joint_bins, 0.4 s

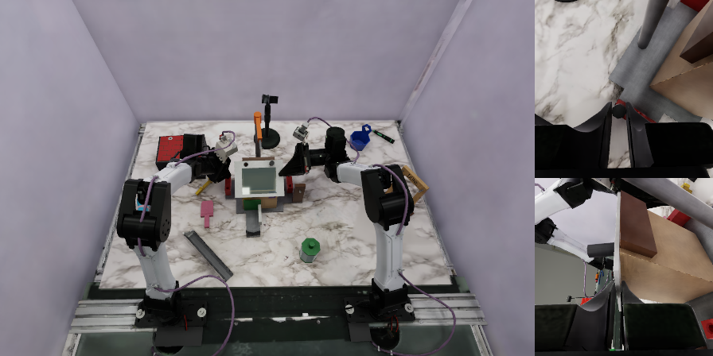R joints 14 126 79 36 -82 52, 402 -29 159, -9 100 -3, 44 2 -90, 5. L joints -7 111 72 -8 37 32, 458 163 77, 46 -66 -59, -82 -57 0, 15. Camera -158 45 954, 56 -2 -83, -2 -100 2

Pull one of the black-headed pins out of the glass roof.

128 128 128 128 128 128 0 128 128 127 129 128 128 0
